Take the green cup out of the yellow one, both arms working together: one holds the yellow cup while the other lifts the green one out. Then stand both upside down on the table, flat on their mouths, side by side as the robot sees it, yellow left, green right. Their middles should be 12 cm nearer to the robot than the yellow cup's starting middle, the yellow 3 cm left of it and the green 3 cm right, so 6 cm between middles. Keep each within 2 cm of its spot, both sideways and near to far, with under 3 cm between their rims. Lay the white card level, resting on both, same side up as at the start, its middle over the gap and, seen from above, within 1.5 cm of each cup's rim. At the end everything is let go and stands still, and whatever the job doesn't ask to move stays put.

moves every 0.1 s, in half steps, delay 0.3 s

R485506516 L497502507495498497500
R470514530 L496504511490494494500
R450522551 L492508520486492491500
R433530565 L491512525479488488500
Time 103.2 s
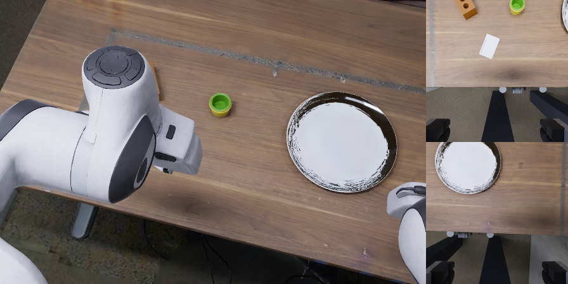C567 R592683292501600499598499481078e568599180 L472687319498600498597502475078e446598210

R425536575 L490514529475488487500
R424538579 L491516531474488485500
R426540581 L491516533474488485500
R426540581497504505500 L492516535472488484500
R426540581497504505500 L491514533472490484500
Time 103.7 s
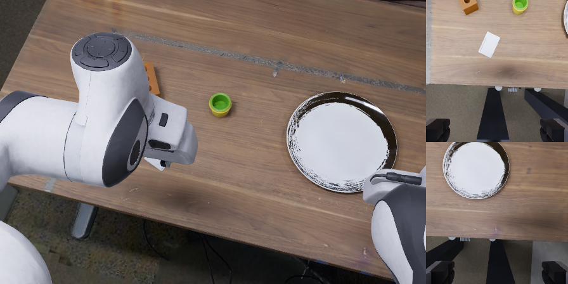C567 R582687301503600501598498482078e569596188 L470688322503600491598495481078e447596216

R424540581497504505500 L492514535472490484500
R424540581499504502500 L492514535474490484500
R424540581 L492514535474490485500
R424540581 L492514535474488485500
R424540581 L492514535474488484500
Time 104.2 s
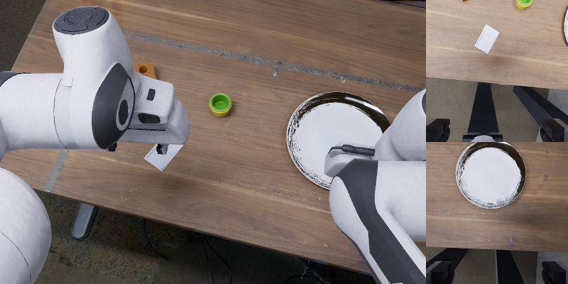C567 R570692313502600500598498481078e570593203 L469690327513597478598485490078e448593228

R426540581 L492514535474490484500
R427542583499504502500 L492514535474490484500
R429542582 L492514535474490484500
R429542582 L492514535474490484500
R429544582 L492514535476490483500
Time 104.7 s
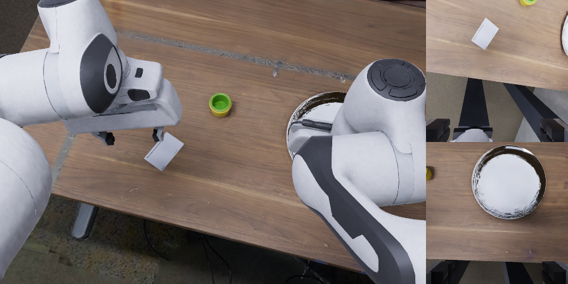C567 R556697326501600500598499480078e570593220 L467692332522592468597477501078e449592240

R427544583 L490514537476488483500
R427544583 L490514537476488483500
R427544583 L490514537476488483500
R427544585 L490514537476490483500
R427544585 L492514537476490483500
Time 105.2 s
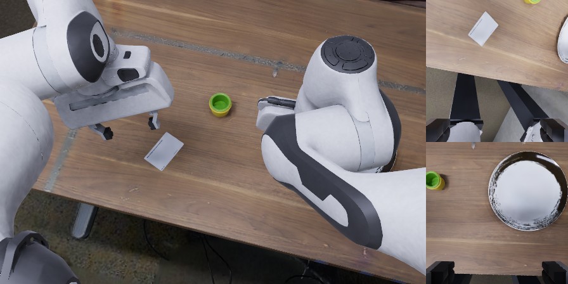C567 R544703338500600500598500480078e570596236 L465693337532585458595470512078e451593252

R427544583 L492514537476490483500
R425542583 L490514537475490481500
R426542581 L490514537475490481500
R426542581496504499500 L488516538475488481500
R430542580496504499500 L490516537477488483500
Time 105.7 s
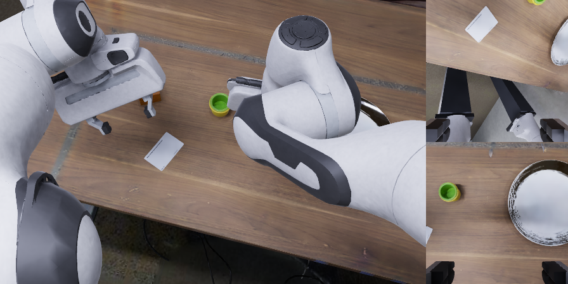C567 R531708351500600501598500480078e568603251 L463695342542576451591465523078e452596264

R432546579495504497500 L490516537477488483500
R435550581 L490514537477488483500
R437554580497502497500 L491512539476488483500
R442562579 L489512540476488483500
R446568578497504497500 L489514540476488483500
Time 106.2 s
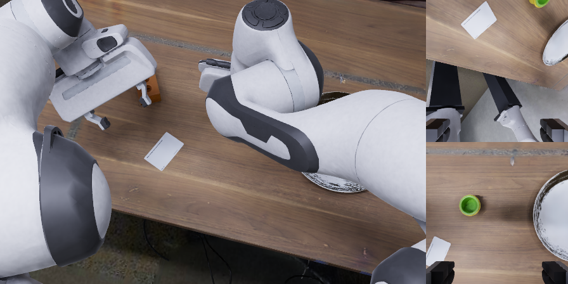C567 R518714363498600501598502479078e564613265 L461697347552566445585461535078e451600276

R454568574497504495500 L490514537476488485500
R466556559497504495500 L493510530481490488500
R479554550497502495500 L494508528481492490500
R489550540 L498506525484492491500
R494546534 L497504523486492491500
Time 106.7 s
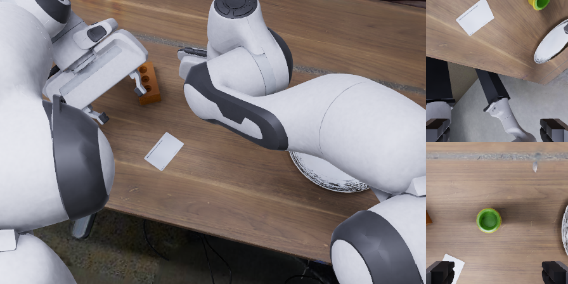C567 R508724375498600501598502479078e559625275 L459699352561555442580459544078e450606285

R497542530 L497504521486492493500
R495538524 L496504517488494493500
R496532519 L497502515488494494500
R498528517 L499502515490494494500
R497526515 L499502515490494494500
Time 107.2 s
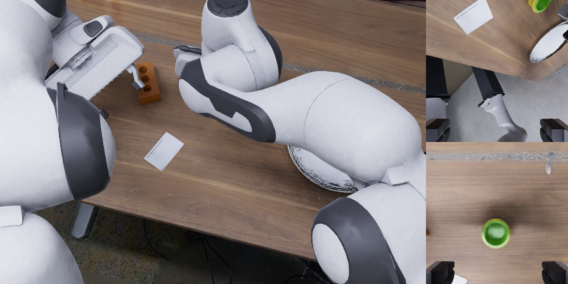C567 R506731380497600500598502478078e557633281 L459700355564549441577459549078e449609290

R499526515 L499502513490494494500
R499526515 L499502513490494494500
R501522512 L500502510490496494500
R500516508 L500502508493496496500
R501512506 L502500508493496496500
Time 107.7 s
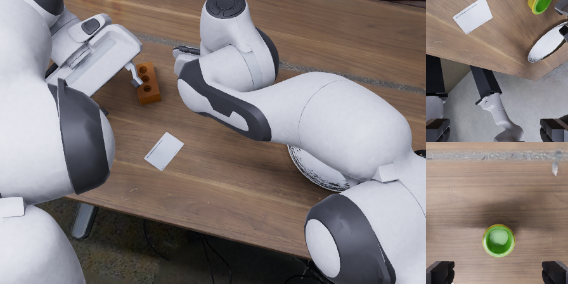C567 R505734382497600500598502478078e556637282 L458700356566547441575459552078e449611292

R501508504 L502500508493496496500
R503508503 L502500508493498496500
R503508503 L501500506495498497500
R503508503 L501500506495498497500
R500506502 L501500506495498497500
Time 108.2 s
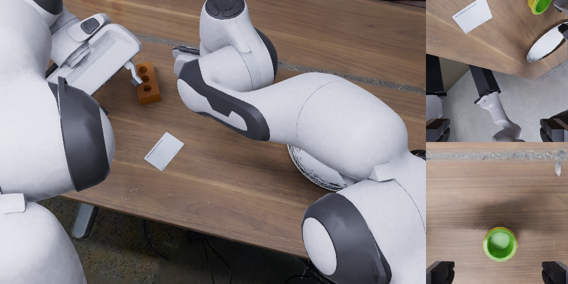C567 R505735382498600500598502478078e556639283 L458700356566545441575459552078e448612293

R500504502 L501500506495498497500
L501500506495498497500
L501500504495498497500
L501500504495498497500
R500504500 L501502504495496497500
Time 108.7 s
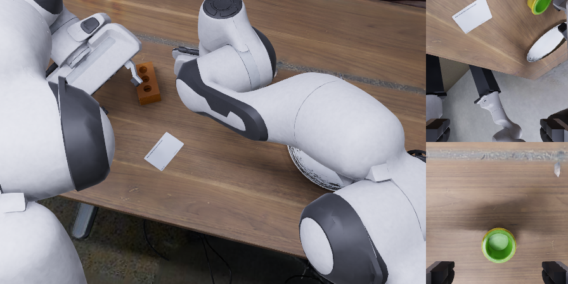C567 R505736383499600500598501478078e555639283 L458700357566545440575459552078e448612293

L501500504495496497500
L501500504495496497500
L501500504
L501500504
hold
hold
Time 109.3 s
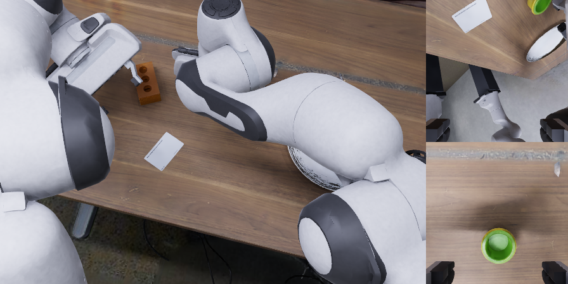C567 R505736383500600499598500478078e555640283 L458700357567545441574459553078e448612294

hold
hold
hold
hold
hold
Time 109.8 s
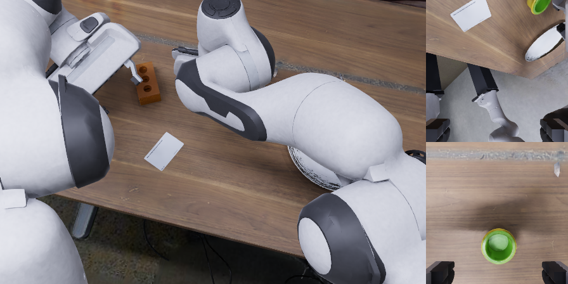C567 R505736383500600499598500478078e555640284 L458701357568543441573459555078e448613294

hold
R502524500
R501548498
R501572498
R500586500
R497590503
R496588507505502505500
R494568510507502504500
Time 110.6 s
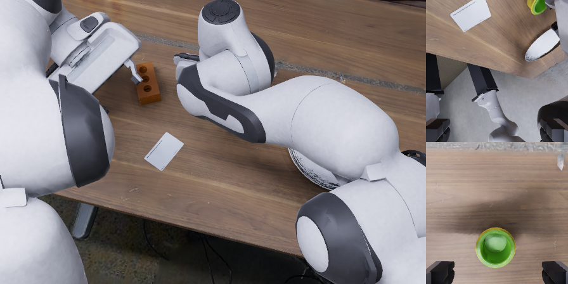C567 R506744381501600497598498478078e554643285 L458700357568543441573459555078e448613295

R493550512507500504500
R493530514507500503500
R493516514507500503500
R493508514507500503500
R494506512507500503500
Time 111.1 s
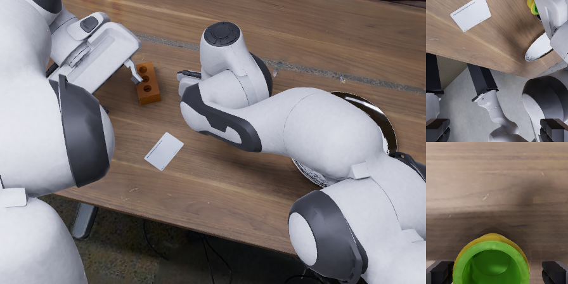C567 R507757380501600497597498478078e553650287 L458700357568543441573459555078e448613295

R494506510505500503500
R496506509505500503500
R496504509505500503495
R496504509505500503495
R496504507505500503495
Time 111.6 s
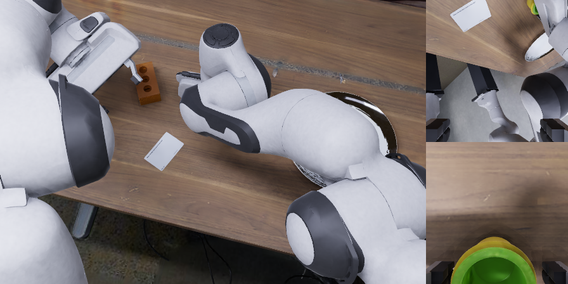C567 R506758381501600497597498478078e553651287 L458700357568543441573459555078e448613295

R496504507505500503495
R496504507505500503495
R496504507505500503495
R496504507505500503495
R496504507505500503495
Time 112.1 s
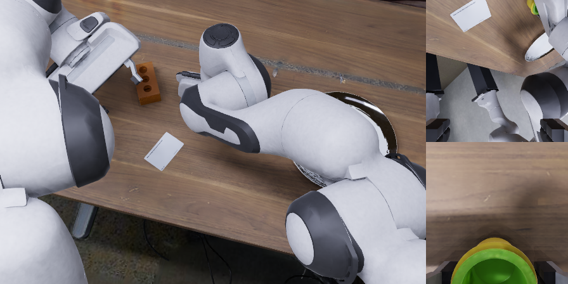C567 R506758381501600497597498478063e553651287 L458700357568543441573459555078e448613295

R497502505503500503495
R499502502502500501495
R500500502502500501495
R500500500500500500495
R500500500500500500495
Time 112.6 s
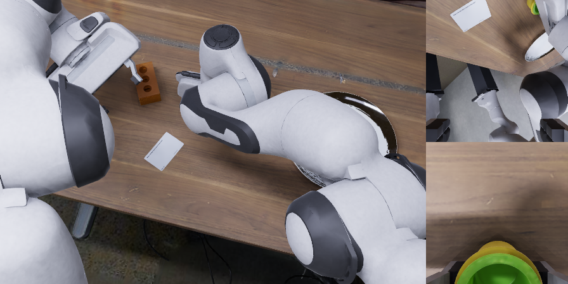C567 R506758382500600499597500478048e553652287 L458700357568543441573459555078e448613295

R500500498500500500495
R500500498500500500495
R500500498500500500495
R500478498500500500508 L508502498495498497500
R501454498 L514502499490496494500
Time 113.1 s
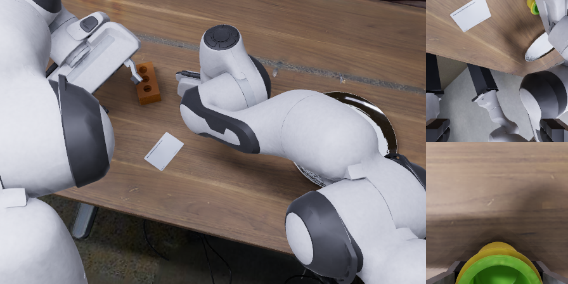C567 R506758382500600500597500478045e553652287 L458700357568543441573459555078e448613295

R501426496503500514500 L527504500481490488500
R502402489506500527500 L536508504474484485500
R503390477506500542500 L540514505469482482500
R509388461505498550500 L543520507467482481500
R514392447506496554500 L543520509466482479500
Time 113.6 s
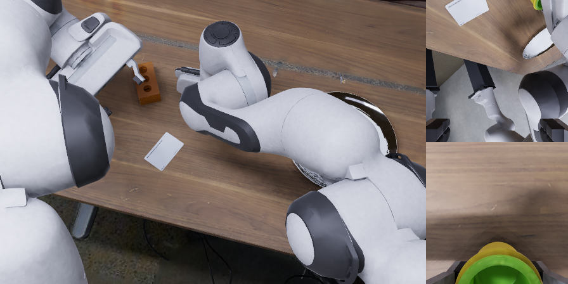C567 R505752384496600503597504477045e555648287 L461699356572536441569460560078e448614295

R516396437508494554500 L543520509466482477500
R516402427508494552500 L541518509466480477500
R514404421510494551500 L541516509466480477500
R513408415512494551500 L539514509466480477500
R515410412514494550500 L539512509466480477500
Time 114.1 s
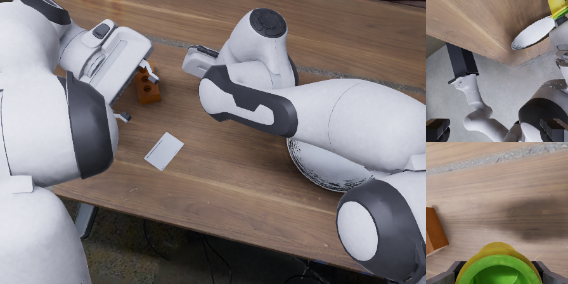C567 R505735383464593509590537477045e570636284 L470701356582516445557466575078e448618299

R516414408513494548500 L539512507466480477500
R518418408513496548500 L541512507465480475500
R518422408513496548500 L541512507465480475500
R514424410515496548500 L541512507465480475500
R508430418515496548500 L537512508468482477500
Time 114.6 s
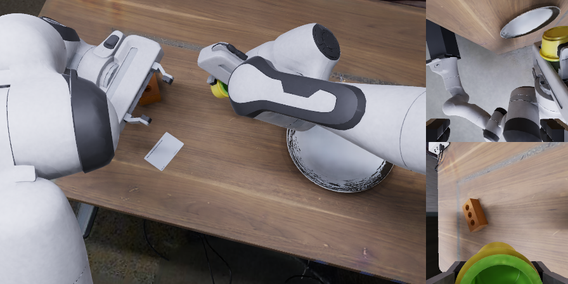C567 R506719373435574515572567481045e590628277 L478703357589496455543477587078e447621302

R504438427514496544500 L530510507470484478500
R500448438513496540500 L524508507475486481500
R495464454511496530500 L514506507482490486500
R492468459510496526500 L512504506485492487500
R491468463509498522500 L510502508487492489500
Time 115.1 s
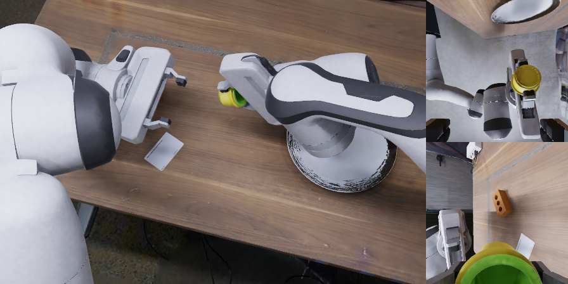C567 R509707362418554519553584486045e611630271 L486704357592478468530490595078e447624304

R491468463509498521500 L510502508487494489500
R493468463509498521500 L510504508489494488500
R498470464508498519500 L510506506489494488500
R498470466508498517500 L508506506489494488500
R498470466508498517500 L508506506489494488500
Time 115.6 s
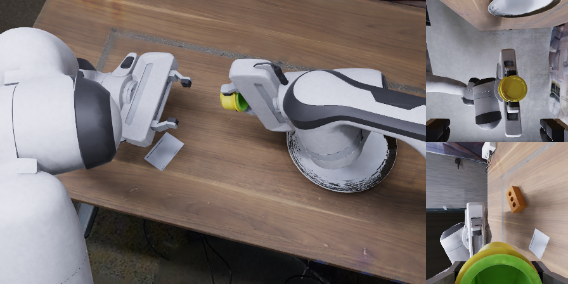C567 R509703359412544521542590488045e621637269 L488704357592473474526495596078e447624305

R496472466508496515500 L506506507491494490500
R497478470507496513500 L504504507494496491500
R496482474506498509500 L502504508496498493500
R497484476506498507500 L500502508496498493500
R495484477505498505500 L498502509496498493500
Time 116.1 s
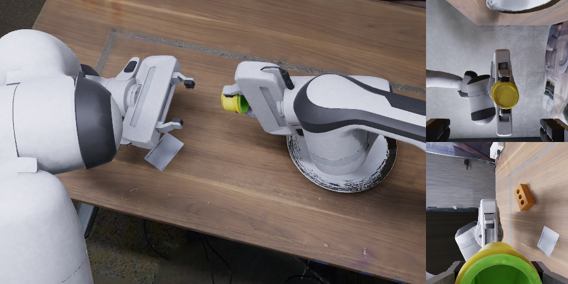C567 R510700357409537521536593490045e625641268 L490705357592469477523498597078e447625305

R495484477505498505500 L498504509496498493500
R495486477505498503500 L497504507496498493500
R497486476505498503500 L499504506497500495500
R497486478505498503500 L499504506497500495500
R497486478505498503500 L499504506497500495500
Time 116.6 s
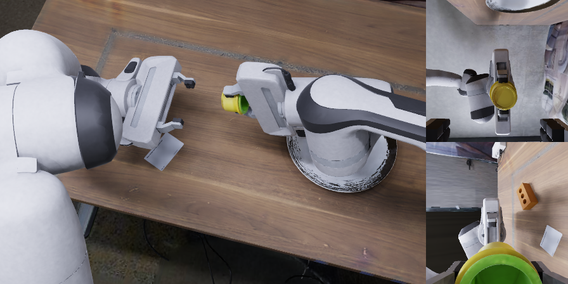C567 R510700356409535521534593490045e627643267 L490705357592469478523499597078e447625305

R497486478505498503500 L499504506499500494500
R497486478505498503500 L499504506499500494500
R497486478505498503500 L499504506499498494500
R497488480 L499504506
R499494486 L500504508
R500498492 L499504506
L499504506
L499504506
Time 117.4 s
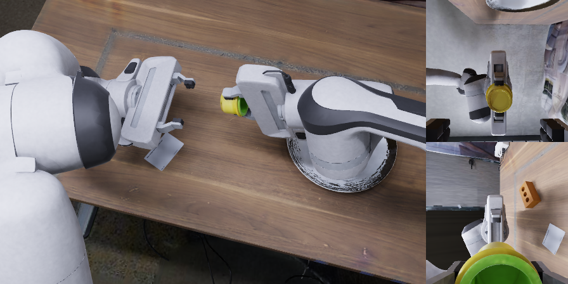C567 R509698354408534521533594492045e627643266 L490705357592468478523499597078e447625305

L499502506
L499502506
L499504506
L499504506
L499502506
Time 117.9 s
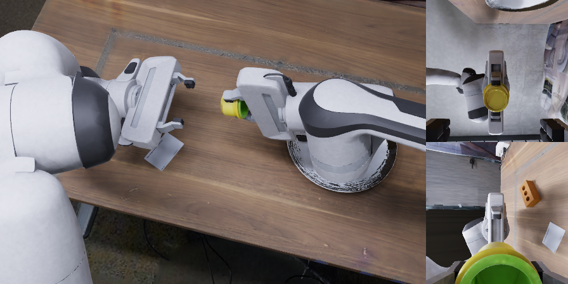C567 R509698353408534521533594492045e628643266 L490705358592467479522499597078e446625305

L499502506
L499502506
L499502504
L526490498
L554480492
L551482490
L566474483
L573470479
L559474482499498506500
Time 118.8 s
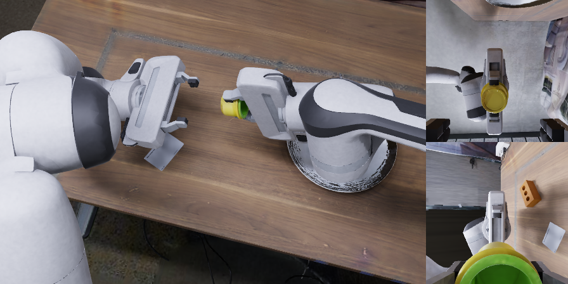C567 R509698353408534521533594492045e628643266 L494704357591464479523499597078e447625305

L567472478500498508500
L567472478500498508500
L557476481500498508500
L547480483500498508500
L538486485500498508500
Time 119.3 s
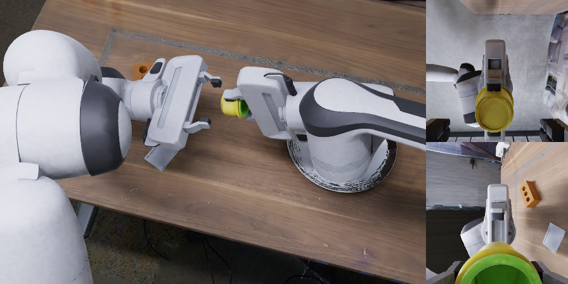C567 R509698354408534521533594492045e628643266 L505699355590463478523499597078e451621303

L526490490502498508500
L521494491502498508500
L517496494502498508500
L513498495499496506500
L511498495499496506500
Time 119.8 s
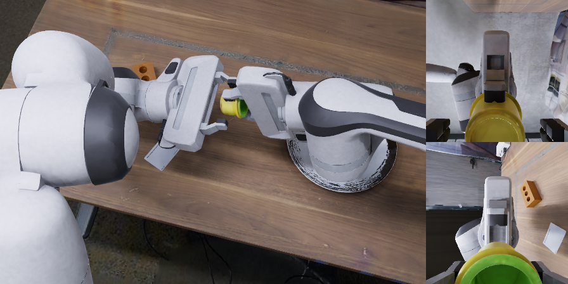C567 R509698354408534521533594492045e628643266 L511696353590463478524499597078e453619300

L511498495499498506500
L509498496502498508495
L509498496502498508495
L509498496502498508495
L509500496501498506495
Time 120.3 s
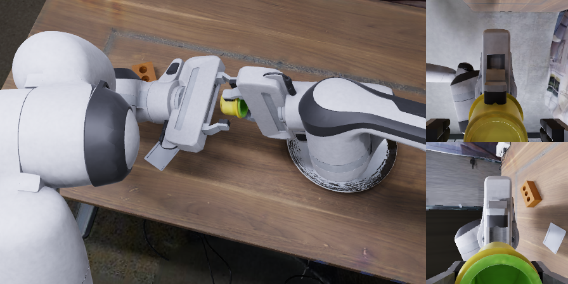C567 R509698354408534521533594492045e628643266 L512696353590463478523499597072e454618300

L509500496501498506495
L509500496501498506495
L509500496501498506495
L509500496501498506495
L509500496501498506495
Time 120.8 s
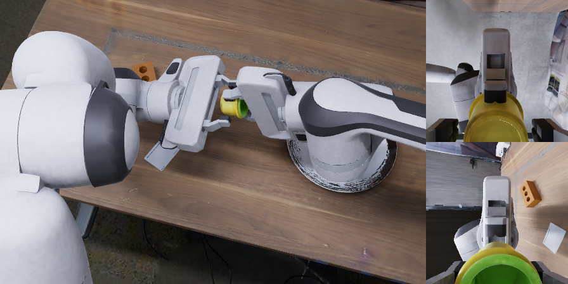C567 R509698354408534521533594492045e628643266 L512696353590463478523499597059e454618300

L509498496501498506495
L507498496501500504495
L505498497501500504495
L501498498500500502495
L501498498500502502495
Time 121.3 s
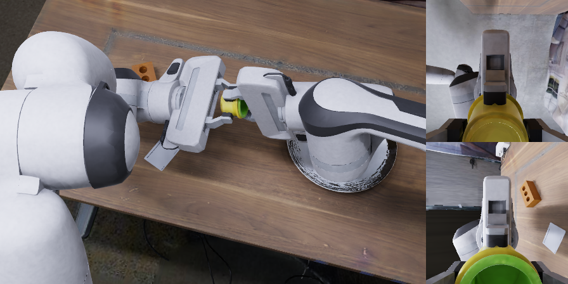C567 R509698353408534521533594492046e628643266 L513696353591465479522499598045e454617299

L501498498500502502495
R500500500500500500520 L501498498500502502508
R500500500500500500520
R500500500500500500511
hold
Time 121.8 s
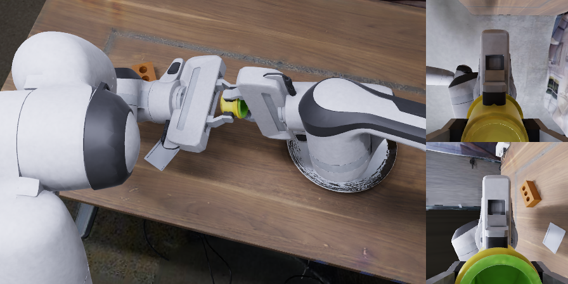C567 R509698354408534521533594492054e628643266 L513696353591465479522499598045e454617299

hold
hold
L498504499
L498502499
R510496498 L498502499
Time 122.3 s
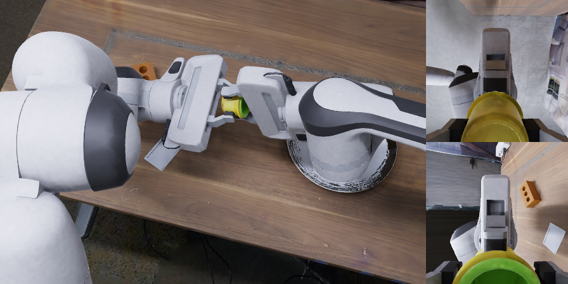C567 R509698354408534521533594492064e628643266 L514696352592466479522500597045e454616298

R519494495
R523492495
R529490491
R528488487
R525486484
R524484480
R519484477
R517486477
R515488476
